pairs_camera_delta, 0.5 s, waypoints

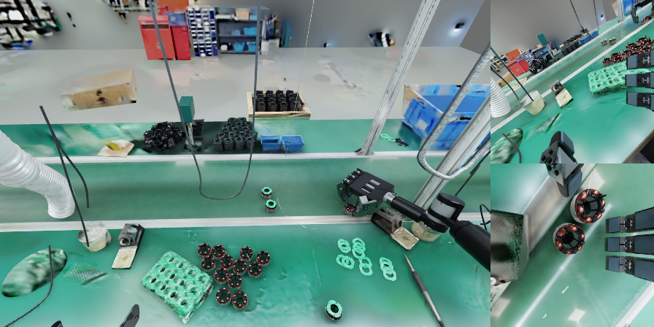R 461 184 998, 22 75 63, -9 66 -75, 73, tips -113 -54 138, -128 -136 138, -105 -157 138, -79 -175 131. L -408 397 578, -29 -32 90, 95 -18 25, 114, tips -111 41 144, -161 175 130, -136 197 130, -109 215 122. Base. Camera 819, 0 -75 -66

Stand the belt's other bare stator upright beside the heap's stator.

R: position x=+0 y=+5 z=+4 grip=-1 thumb thumb_x=-1 thumb_y=+0 thumb_z=+0 index index_x=+0 index_y=+0 index_z=+0 middle middle_x=+0 middle_y=+0 middle_z=+0 ring ring_x=+0 ring_y=+1 ring_z=+0 | L: position x=+0 y=+0 z=+0 thumb thumb_x=+0 thumb_y=+0 thumb_z=+0 index index_x=+0 index_y=-1 index_z=+0 middle middle_x=+1 middle_y=-1 middle_z=+0 ring ring_x=+0 ring_y=+0 ring_z=+0 | base forward=+0 left=+0 turn_left=+0.0
